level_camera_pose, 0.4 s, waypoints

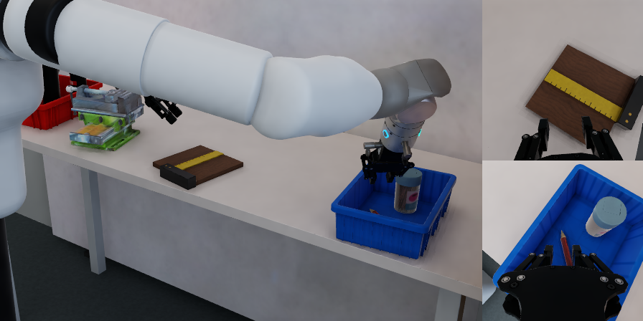R 257 500 1067, 1 81 59, 100 -6 7, 24. L -152 500 1398, 66 74 -13, -18 0 -98, 38. Camera 609, 0 40 92, 100 0 0
R564625517501581559600494507024 L462625599566574487482500402038

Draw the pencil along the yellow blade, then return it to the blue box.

R561616514508576565599500489024 L462625599566574488482500402040
